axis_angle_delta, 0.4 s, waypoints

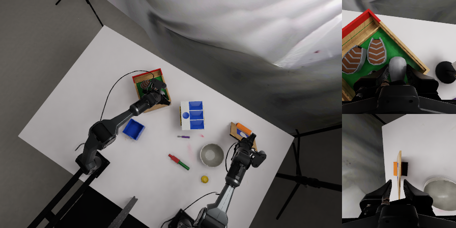R 510 -314 200, 50 -15 -85, -86 3 -51, 30. L 513 192 97, 43 4 -90, 9 -100 0, 42. Camera 276 -30 1187, 16 10 -98, 54 -84 0

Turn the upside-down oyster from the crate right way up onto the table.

right position: -0.5 0.4 0.0; rotation: 0.94 0.11 0.32 1.4
left position: 0.0 0.0 0.4; gripper: 3.8
